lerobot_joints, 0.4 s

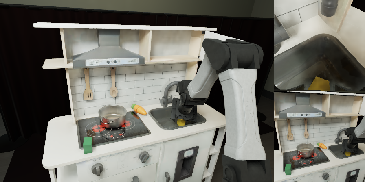R joints -16 121 59 17 13 11, 440 -154 -37, 61 -40 -68, -54 -84 1, 65. Camera -146 322 424, 86 -34 -39, -35 -94 4
{"j1.pos": -15.8, "j2.pos": 120.8, "j3.pos": 59.0, "j4.pos": 17.2, "j5.pos": 12.6, "j6.pos": 11.5, "grip.pos": 87}

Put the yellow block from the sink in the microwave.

{"j1.pos": -15.8, "j2.pos": 121.0, "j3.pos": 58.9, "j4.pos": 17.4, "j5.pos": 12.6, "j6.pos": 11.5, "grip.pos": 11}
